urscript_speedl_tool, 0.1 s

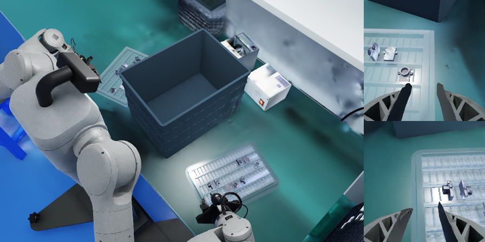R 95 1041 313, -26 70 67, 93 -1 37, 34. L -374 1071 845, 65 70 -31, -44 1 -90, 33. Camera 1135, 0 86 52, 100 0 0

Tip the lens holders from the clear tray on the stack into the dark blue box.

speedl(in_tool([0.002, 0.013, 0.039, 0.04, 0.06, -0.05]), a=5) # right
rq_move(162) # right
speedl(in_tool([0.003, -0.017, 0.041, 0.04, 0.07, 0.01]), a=5) # left
rq_move(160) # left
